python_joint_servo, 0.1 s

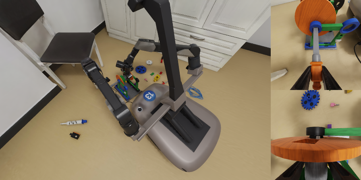R joints 41 157 -119 15 -26 125, 381 -3 187, 25 1 -97, -97 6 -24, 46. L joints -9 142 -91 9 -16 85, 395 198 189, -3 -35 -93, -100 7 0, 22. Camera -182 429 1061, 38 -38 -85, -71 -71 0
right.servo_j([0.714, 2.738, -2.070, 0.268, -0.460, 2.183])
right.gripper.move(0.046)
left.servo_j([-0.160, 2.478, -1.596, 0.155, -0.287, 1.480])
left.gripper.move(0.022)

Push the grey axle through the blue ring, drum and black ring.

right.gripper.move(0.000)
left.servo_j([-0.181, 2.480, -1.595, 0.145, -0.280, 1.467])
left.gripper.move(0.018)
